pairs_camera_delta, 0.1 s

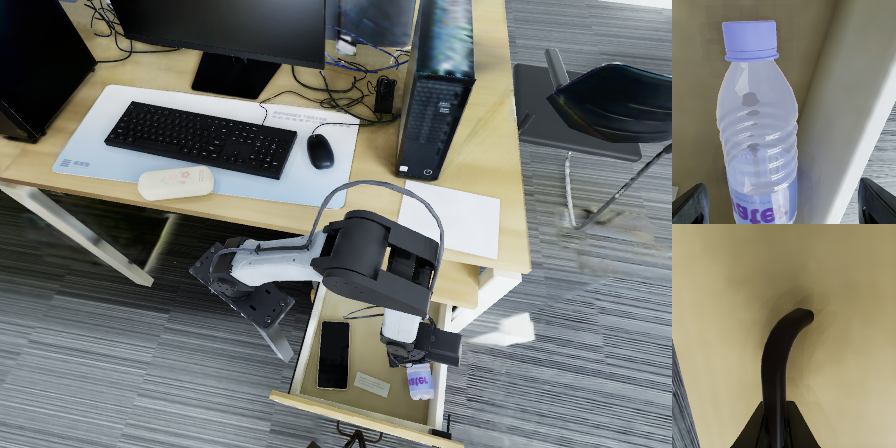R 45 458 778, 20 -44 87, 12 -87 -47, 9. L 188 291 828, 33 44 84, 94 -22 -25, 73. Camera 683, 0 -49 -87

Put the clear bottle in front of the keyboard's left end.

R: position x=+1 y=-2 z=-1 rotation rx=+0.6 ry=+0.7 rz=-0.9 grip=-9 | L: position x=-2 y=+1 z=+1 rotation rx=-0.1 ry=-0.5 rz=+0.3 grip=+1
